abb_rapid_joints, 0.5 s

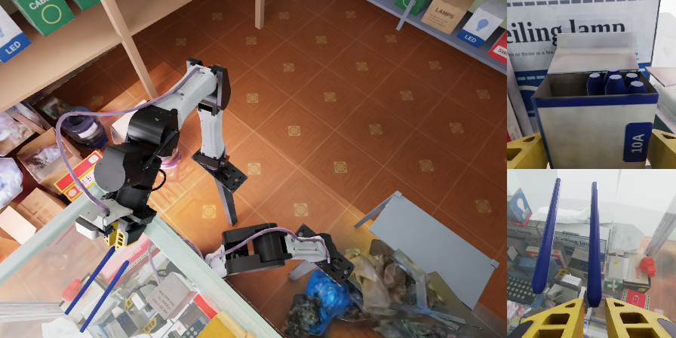R joints 20 77 97 -53 6 3, 353 -116 372, 82 20 -53, 24 -97 1, 14. L joints -39 130 63 67 -33 0, 488 -42 96, 100 -9 -1, -9 -100 -2, 62. Camera 255 164 983, -30 -27 -91, -66 75 0
T_ROB_R: MoveAbsJ [20.4,77.1,97.2,-52.7,5.8,3.3], vmax, fine, tool0;
T_ROB_R: g_MoveTo 14.0;
T_ROB_L: MoveAbsJ [-38.7,130.3,62.7,66.7,-33.4,0.3], vmax, fine, tool0;
T_ROB_L: g_MoveTo 62.5;

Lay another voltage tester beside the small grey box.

T_ROB_R: MoveAbsJ [20.3,76.9,97.1,-52.9,5.9,3.3], vmax, fine, tool0;
T_ROB_R: g_MoveTo 25.1;
T_ROB_L: MoveAbsJ [-38.8,130.0,62.3,66.5,-33.6,0.2], vmax, fine, tool0;
T_ROB_L: g_MoveTo 67.6;
